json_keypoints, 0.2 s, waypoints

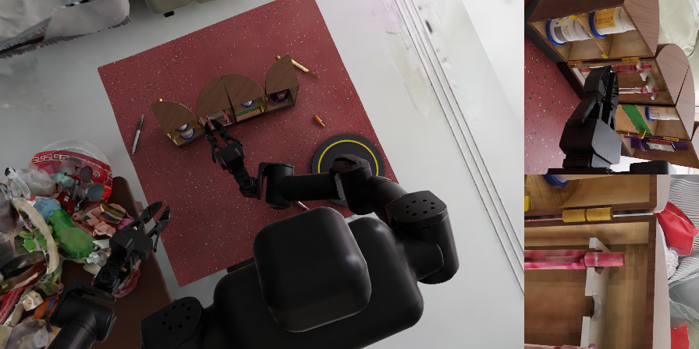R 494 66 104, 97 16 -17, 17 -99 -1, 9. L 295 271 217, 55 -69 -47, -78 -62 0, 17. Camera 138 42 1349, 12 -5 -99, -38 -92 0
{"right": {"points": [377.7, 46.6, 124.4, 491.8, 80.7, 103.7, 496.7, 51.8, 103.6]}, "left": {"points": [229.1, 354.2, 273.2, 280.3, 259.3, 217.3, 309.4, 282.4, 217.2]}}

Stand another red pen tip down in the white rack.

{"right": {"points": [380.4, 45.9, 122.9, 493.9, 78.7, 97.8, 498.3, 52.3, 97.5]}, "left": {"points": [229.1, 354.7, 272.8, 280.2, 259.9, 216.9, 309.1, 282.7, 216.8]}}
